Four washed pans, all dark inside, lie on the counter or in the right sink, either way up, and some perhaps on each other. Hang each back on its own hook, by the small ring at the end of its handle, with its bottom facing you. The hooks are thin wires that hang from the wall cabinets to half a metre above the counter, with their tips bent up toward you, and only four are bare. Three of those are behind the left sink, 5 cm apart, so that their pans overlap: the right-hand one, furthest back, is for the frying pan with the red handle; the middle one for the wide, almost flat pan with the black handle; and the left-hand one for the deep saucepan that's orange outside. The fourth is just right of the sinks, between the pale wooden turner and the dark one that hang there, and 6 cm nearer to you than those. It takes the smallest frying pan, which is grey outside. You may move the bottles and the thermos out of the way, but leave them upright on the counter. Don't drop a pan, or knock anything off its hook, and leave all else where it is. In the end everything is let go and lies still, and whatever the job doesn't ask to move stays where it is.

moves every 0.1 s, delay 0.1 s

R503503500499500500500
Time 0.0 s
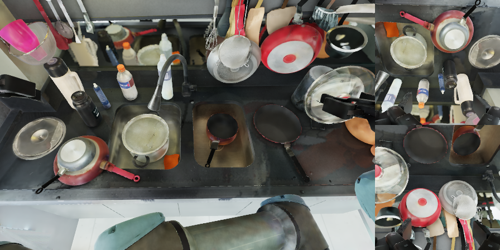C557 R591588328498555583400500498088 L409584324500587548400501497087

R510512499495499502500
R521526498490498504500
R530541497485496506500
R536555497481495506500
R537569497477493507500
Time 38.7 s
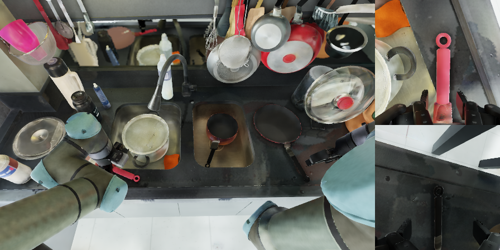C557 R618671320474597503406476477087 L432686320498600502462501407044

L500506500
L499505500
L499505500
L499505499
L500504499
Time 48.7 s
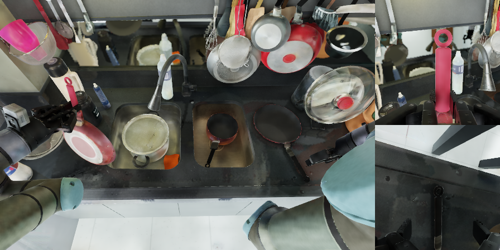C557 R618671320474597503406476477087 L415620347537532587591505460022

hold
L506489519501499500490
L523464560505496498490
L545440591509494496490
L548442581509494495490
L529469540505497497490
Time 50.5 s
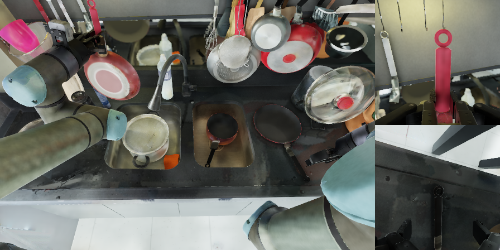C557 R618671320474597503406476477087 L431590403517518597598508481022

L511477556503490501490
L508485535502493501490
L504494515501497501490
L502498503
hold
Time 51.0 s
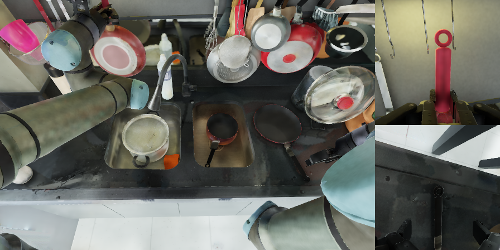C557 R618671320474597503406476477087 L435582422505515599599510494022

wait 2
L505503503
L510505506
L512506508
L511505508
L510505507500501499490
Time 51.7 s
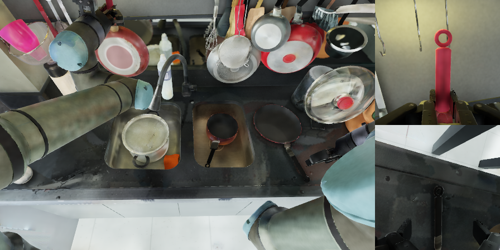C557 R618671320474597503406476477087 L438584424505515599599510494022

L509505506
L507503504
L504502506
L501501507
L500501508
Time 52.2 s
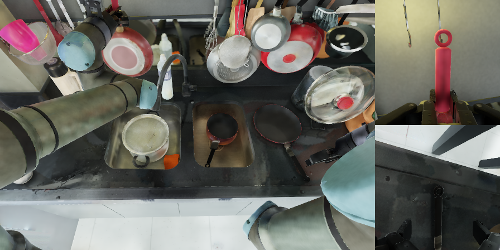C557 R618671320474597503406476477087 L441586426506515599599509493022

L499501507
L499500507
L499501506
L499501506
L499501505
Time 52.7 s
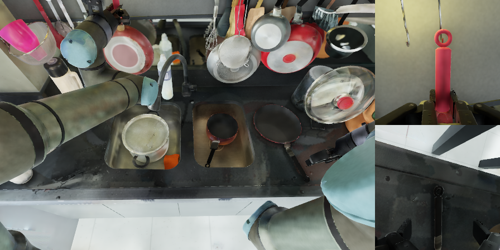C557 R618671320474597503406476477087 L441586429506515599599509493022

L499500505
L499500504
L500501504
L499501503
L499501503
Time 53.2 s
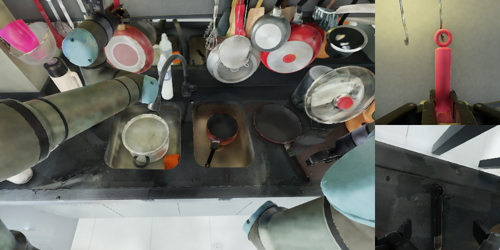C557 R618671320474597503406476477087 L441587431506515599599509493022

L499500503
L500500503
L500500502
L499501502
L499501502
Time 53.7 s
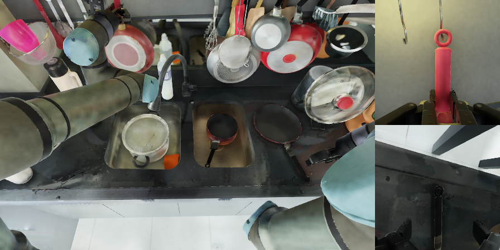C557 R618671320474597503406476477087 L441587432506515599599509493022

L499502501
L499502500
L499502500
L499503500
L499503500
